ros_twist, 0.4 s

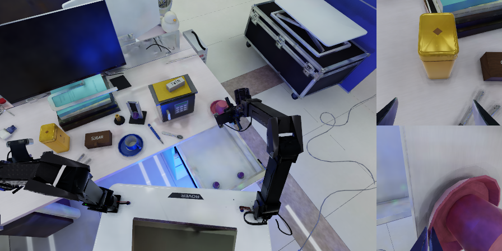R 449 -189 28, 36 23 -90, 78 46 43, 3. L 141 575 137, 72 19 -66, 25 -97 0, 79. Camera -105 -2 873, 50 1 -87, 6 -100 2

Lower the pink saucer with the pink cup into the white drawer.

right_twist: {linear: {x: -0.266, y: -0.077, z: 0.022}, angular: {x: 0.04, y: -0.03, z: 0.13}}
right_gripper: {position: 0.000}
left_twist: {linear: {x: 0.000, y: 0.000, z: 0.000}, angular: {x: 0.00, y: 0.00, z: 0.00}}
left_gripper: {position: 0.080}
